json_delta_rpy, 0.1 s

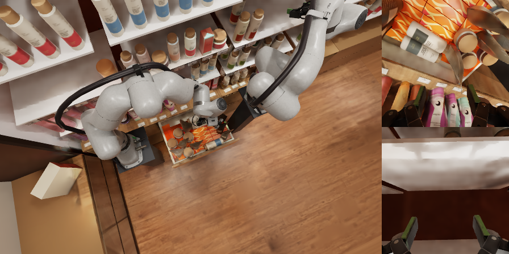R 246 -680 393, 85 0 -53, -1 100 -1, 91. L -8 -48 -62, 16 25 -96, -58 81 11, 71. Camera -318 148 1120, 23 -9 -97, -38 -92 -1

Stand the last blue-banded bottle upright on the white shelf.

{"left": {"position": {"x": -10.4, "y": -1.8, "z": -10.5}, "rotation": {"roll": -1.3, "pitch": 1.4, "yaw": 3.4}}}
